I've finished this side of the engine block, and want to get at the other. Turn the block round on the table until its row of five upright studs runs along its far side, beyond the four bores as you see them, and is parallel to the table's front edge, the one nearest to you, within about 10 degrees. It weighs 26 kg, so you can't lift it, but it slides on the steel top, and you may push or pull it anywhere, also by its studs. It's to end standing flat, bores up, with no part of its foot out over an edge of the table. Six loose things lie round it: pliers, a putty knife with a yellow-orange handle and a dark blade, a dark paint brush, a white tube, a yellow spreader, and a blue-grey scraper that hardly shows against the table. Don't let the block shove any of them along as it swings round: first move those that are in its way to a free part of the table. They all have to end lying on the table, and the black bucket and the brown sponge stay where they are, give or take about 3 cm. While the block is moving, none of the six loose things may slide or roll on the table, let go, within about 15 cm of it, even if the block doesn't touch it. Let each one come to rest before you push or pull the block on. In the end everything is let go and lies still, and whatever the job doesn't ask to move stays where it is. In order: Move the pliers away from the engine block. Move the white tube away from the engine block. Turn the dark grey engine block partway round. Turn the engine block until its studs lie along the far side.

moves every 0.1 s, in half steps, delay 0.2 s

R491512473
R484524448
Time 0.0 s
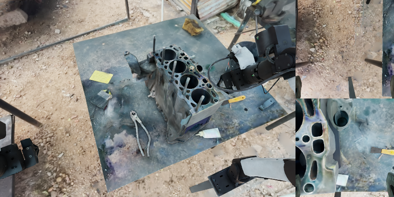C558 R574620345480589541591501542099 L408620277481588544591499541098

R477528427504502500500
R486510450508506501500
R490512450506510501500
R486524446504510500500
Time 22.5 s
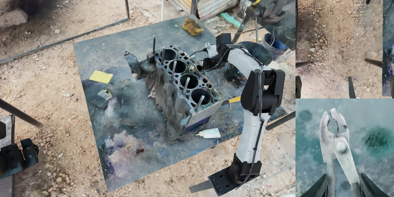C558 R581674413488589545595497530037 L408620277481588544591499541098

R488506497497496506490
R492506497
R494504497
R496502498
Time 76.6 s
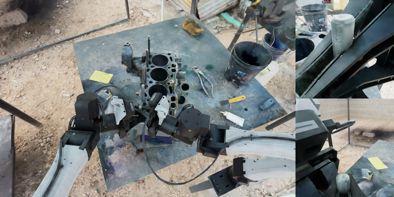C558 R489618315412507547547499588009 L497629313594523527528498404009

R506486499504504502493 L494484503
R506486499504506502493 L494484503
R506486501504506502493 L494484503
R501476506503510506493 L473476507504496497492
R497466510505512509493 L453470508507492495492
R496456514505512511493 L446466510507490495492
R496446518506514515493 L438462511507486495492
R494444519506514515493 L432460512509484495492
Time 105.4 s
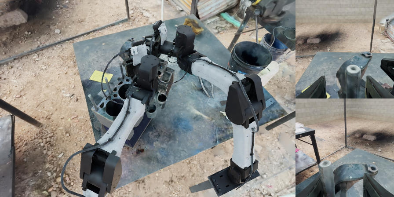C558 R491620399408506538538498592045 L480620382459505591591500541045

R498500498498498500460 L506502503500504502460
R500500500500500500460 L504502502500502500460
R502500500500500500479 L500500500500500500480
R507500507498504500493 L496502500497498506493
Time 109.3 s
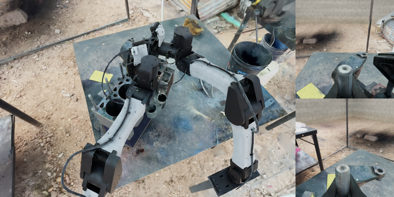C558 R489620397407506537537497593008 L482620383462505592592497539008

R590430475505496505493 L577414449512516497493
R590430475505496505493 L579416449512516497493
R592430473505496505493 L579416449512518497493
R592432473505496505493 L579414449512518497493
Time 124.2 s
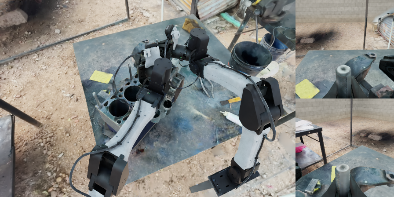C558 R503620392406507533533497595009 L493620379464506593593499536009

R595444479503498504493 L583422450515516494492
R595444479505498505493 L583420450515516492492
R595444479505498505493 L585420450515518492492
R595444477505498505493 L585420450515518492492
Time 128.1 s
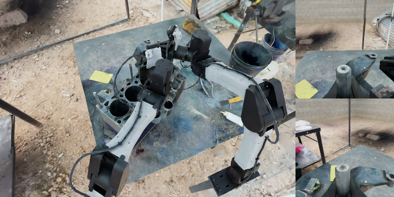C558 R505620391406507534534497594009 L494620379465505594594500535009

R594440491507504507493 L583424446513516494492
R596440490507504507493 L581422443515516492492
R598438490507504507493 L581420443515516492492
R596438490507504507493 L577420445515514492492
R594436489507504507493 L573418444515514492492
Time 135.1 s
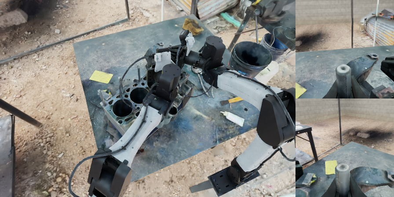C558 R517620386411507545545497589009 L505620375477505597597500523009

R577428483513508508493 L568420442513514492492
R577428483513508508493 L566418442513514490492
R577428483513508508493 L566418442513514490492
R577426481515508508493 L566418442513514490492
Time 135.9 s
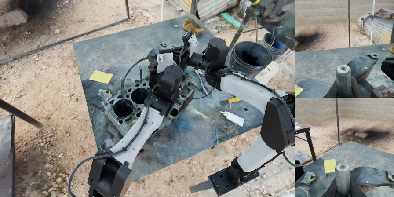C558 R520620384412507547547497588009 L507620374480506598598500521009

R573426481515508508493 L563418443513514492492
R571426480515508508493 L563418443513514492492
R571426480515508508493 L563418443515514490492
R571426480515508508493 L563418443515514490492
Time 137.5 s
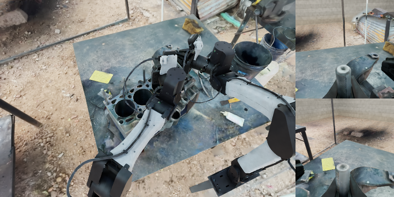C558 R524620381414507551551497586009 L511620372485506599599500515009

R563428476515508508493 L563416445515516490492
R561428475515508508493 L563416445515516490492
R561428475515508508493 L563416445515518490492
R562428473515508508493 L563416445515518490492
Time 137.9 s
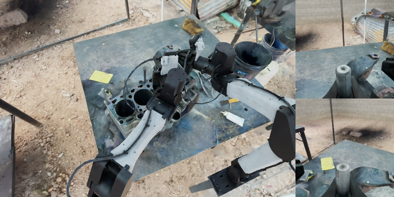C558 R526620381415507552552497585009 L512620372486506599599500514009

R548442484511508507493 L556434456511516491492
R537454490509506507493 L549448466509514493492
R533456494507506507493 L546452469509514495492
R529462495507506507493 L537458474509512495492
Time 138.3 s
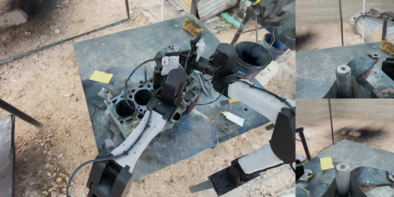C558 R526620380415507553553497585009 L513620371487506599599500513009

R524466499505506505493 L533464480506510497492
R522470501505506505493 L528468483506510497492
R520472502503506504493 L524472487506508497492
R518476504503506504493 L520476488504508497492
R515478506503506504493 L517478492504508499492
R513480508501506504493 L513482494504506499492
R509484507501506504493 L510486497502506498492
R509484509501506504493 L508486497502506498492
R511484509501506504493 L510486497502506498492
R511484509501506504493 L510486497502506498492
R509484509501506504493 L510484497504506499492
R511484509501506504493 L510484497504506499492
R511484509501506504493 L510486497502506498492
R511484509501506504493 L510486497502506498492
R511484509501506504493 L510486497502506498492
R511484509501506504493 L510486497502506498492
R511484509501506504493 L510486497502506498492
R509484509501506504493 L510486497502506498492
R509484509501506504493 L510486497504506499492
R511484509501506504493 L510486497502506498492
R509484509501506504493 L510486497502506498492
R520474502503508504493 L529470479506510497492
R531464496507510505493 L547454461509514495492
R531462494507510507493 L549452460509514495492
R541450491511510507493 L554446456509514493492
R552438488513510508493 L561440449509514493492
R554436486515510508493 L567434444511516491492
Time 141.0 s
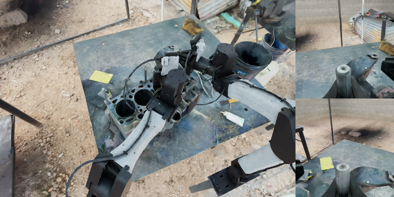C558 R526620380416507553553497585009 L513620371488505599599500512009

R556432485515510508493 L574428439511518491492
R561430481515512508493 L572426438513518492492
R563428479517512508493 L570424436513518492492
R565426476517512508493 L570422436513516492492
R565426476517512508493 L566420436513516490492
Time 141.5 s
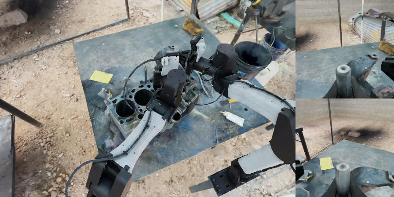C558 R527620380416507554554497584009 L514620371489505599599500511009

R565424476517512508493 L564418437513514490492
R563424476517512508493 L562418437513514490492
R563422476517512508493 L560416437513512490492
R563422476519512508493 L558414437513512490492
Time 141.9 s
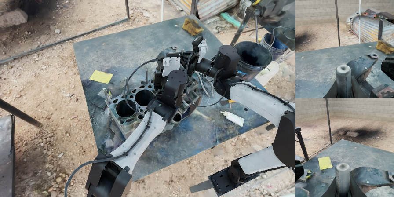C558 R529620379417507555555497583009 L515620370491505599600500509009

R564420474519512508493 L558414437513514490492
R564420474519512508493 L558414437513514490492
R564420474519512508493 L558414439515514490492
R562420473519512508493 L558414439515514490492
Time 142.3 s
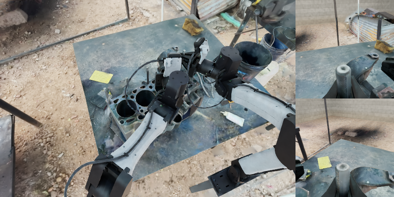C558 R530620377418507557557497582009 L516620369492506600600500508009

R560420473519512508493 L556414438515514490492
R560420473519512508493 L556414438513514490492
R560420473519512508493 L556414438513514490492
R558420473519512508493 L556414440515514490492
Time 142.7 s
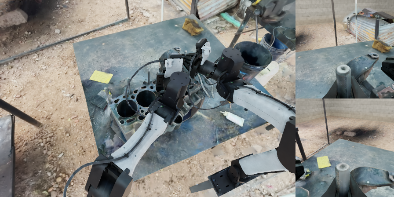C558 R531620376419507558558497581009 L518620369494506600600500506009

R558420473519512508493 L556414440515514490492
R556420473521512509493 L556414440515514490492
R556420473521512509493 L556414440515514490492
R556420473519512508493 L556414438515514490492
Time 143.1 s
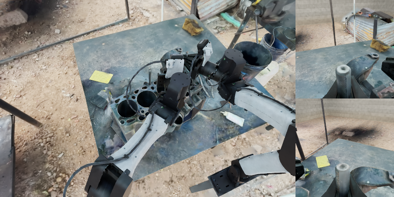C558 R533620375420507559559497580009 L519620368496506600600500504009

R556420471519510508493 L556412438515514490492
R554420470521510509493 L556412438515514490492
R554420470521512509493 L556414438515514490492
R554420470521512509493 L556412438516516488492
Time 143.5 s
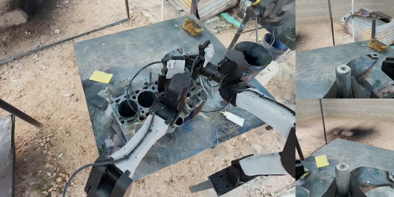C558 R534620375421507561560497580009 L520620367497506600600500503009

R554420470521510509493 L556412440516516488492
R552420470521510509493 L556412440513514490492
R550420470521510509493 L556412440513516490492
R552420468521510509493 L556412438516516488492
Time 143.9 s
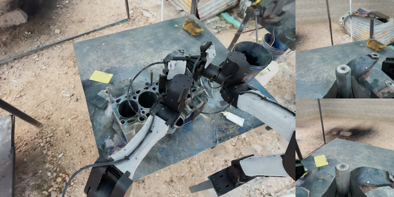C558 R535620374422507562562497579009 L521620366499506600600500501009

R552420468521512509493 L556412438516516488492
R550420468521512509493 L558412439516516488492
R550420468521510509493 L556412438516516488492
R548420468521510509493 L556412440516516488492
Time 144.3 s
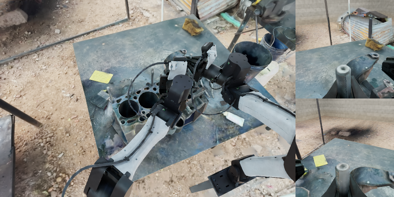C558 R536620372423507563563497578009 L522620366500506600600500500009

R548420468521510509493 L556412440516516488492
R548420468521510509493 L556412440516516488492
R548420468521510509493 L556412438516518488492
R547420465521510509493 L556412438516518488492
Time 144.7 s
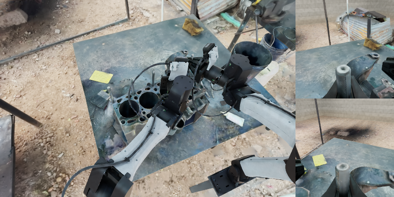C558 R537620372424507564564497577009 L523620365502506600600500498009

R537436476517510508493 L548430452511516491492
R530448486513508508493 L541444463509514493492
R526452489511508505493 L538448468509512493492
R523458493509508505493 L531456474509510493492
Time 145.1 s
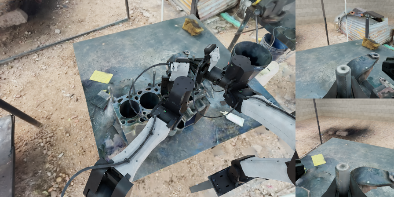C558 R538620371424507565565497576009 L524620364503506600600500497009

R519464496509508505493 L527462477507510495492
R516468498507508505493 L523466481507508495492
R516470500505508505493 L520470484507508495492
R514474502505508505493 L518474488504506497492
R512476503505508505493 L513478490504506497492
R509480505503508504493 L511480493504504497492
R509484507501508504493 L508486497
R509484507503508504493 L509484495
R509484507503508504493 L509484495
R509484507503508504493 L509484495
R509484507501508504493 L509486495
R509484507501508504493 L509484495
R509484507503508504493 L509486495
R509484507503508504493 L509486495
R509484507501508504493 L509486495
R509484507503508504493 L509486495
R509484507503508504493 L509486495
R509484507501508504493 L509486495
R509484505503508504493 L509484495
R509484507503508504493 L509486495
R509484507501508504493 L509486495
R506492503502504502529 L502492496502502498528
R504500500500500500529 L496500498500500500528
R498500498504496497519 L492500499499498492518
R481502488509488491500 L475504509499492478500
R500494470512488487500 L476494485499492472500
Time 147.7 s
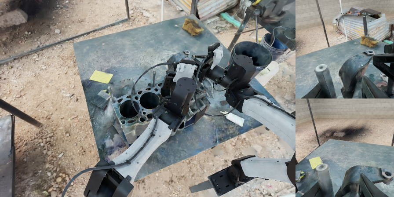C558 R541619373427507568569505572036 L526620363506507600599513493036

R520486452512488487500 L475486461500492468500
R536478440514490486500 L473478442500490466500
R542478439516490486500 L471474438500488464500
R545484445506496481510 L459476439494490463506
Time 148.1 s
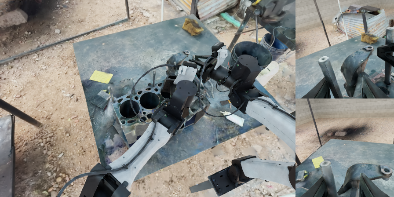C558 R546616368428506569569507572037 L527618356509508599598517490037

R527498441495494473510 L425488455488484464506
R506494452499488474505 L412500481486480466500
R505464460509488473512 L409502483482480464510
R511460463506490470512 L412508475478482465510
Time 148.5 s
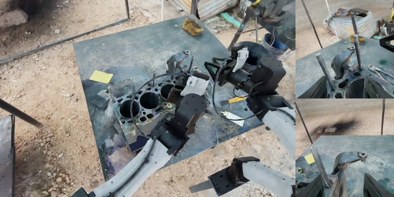C558 R559613363437515576578511562046 L530609340518509598597518481042

R517462464502492468506 L411504467476484465500
R520454466504494466513 L416490464476484463510
R522456470504494466513 L418488462476486463509
R519460474504492466506 L425494469476484463500
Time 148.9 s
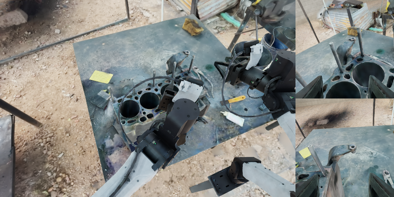C558 R568607358445527579584512553064 L523607329523520595594519473056

R502472480508486471500 L435508490480480463500
R483488490511478475500 L442514499480476463510
R470506496509474479500 L445526503478474467510
R466510496506474481500 L445524505478474469505
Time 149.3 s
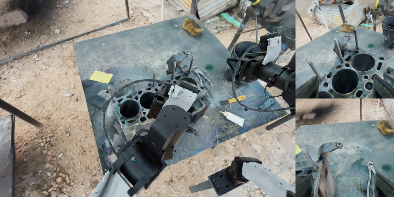C558 R575601355454532583589508546070 L519601318530524592592516465065

R466510496506474483500 L444516511482472468500
R464508496508474483500 L444514515484470468500
R464508496508472483500 L447516520484468468500
R468508496508474485500 L449522524482468470500
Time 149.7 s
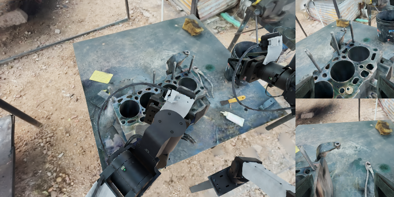C558 R575601355455533583589507546070 L517600313534529590591515461070

R470504494508478487500 L450522526482468470500
R477500493507482489500 L450516526484468468500
R485498494505488491500 L450510526486466468500
R492500497505494495500 L450510530486466468500
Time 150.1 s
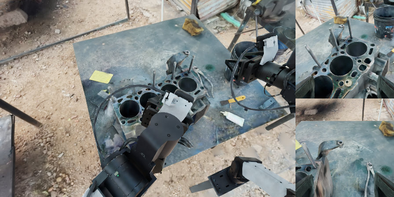C558 R572602355450534580585502552070 L516601310535532588590515458070

L453514535486464468500
L455514539488464468500
L455514541488462468500
L455514541488462468500
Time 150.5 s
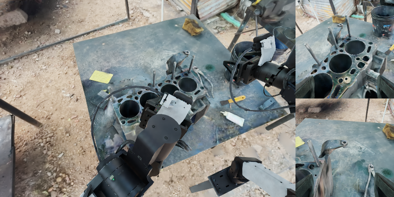C558 R571602355448534579583499555070 L515600309536533587589515457070

L455514541488462468500
L461514536488466468500
R502504500 L468514532489468472500
R502504500 L479512524491476475500
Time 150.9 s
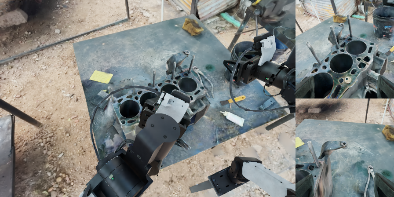C558 R571601355448533579583498555070 L513600310534533588591511461070

R502506500 L488508515493482477500
R502506500 L493502507494488479500
R502504500 L498500504496492481500
L500500502496494485500
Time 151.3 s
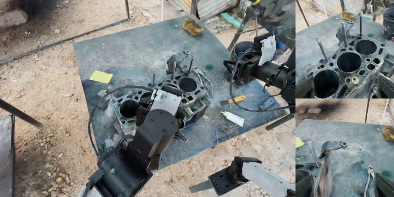C558 R571602355448533579583498555070 L510602313527533590595506469070

L502502500497496490500
L502502500499498494500
hold
hold
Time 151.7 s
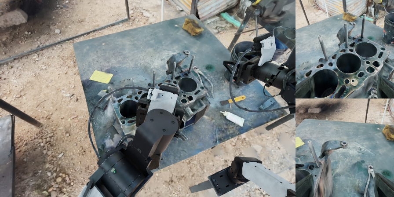C558 R571602355448533579583499555070 L510602313527533591596500472070

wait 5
L502504498
hold
hold
hold
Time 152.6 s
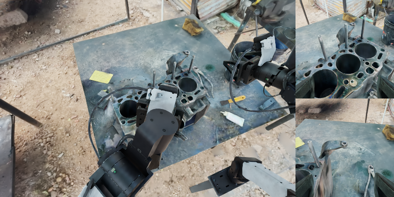C558 R571602355448533579583499555070 L510602314527532591596499472070

hold
hold
hold
hold
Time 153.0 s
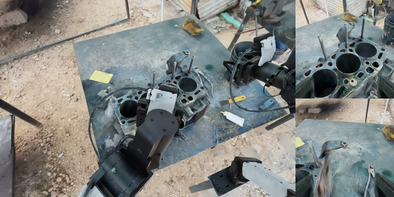C558 R571602355448533579583499555070 L510602314527533591596499472070

done
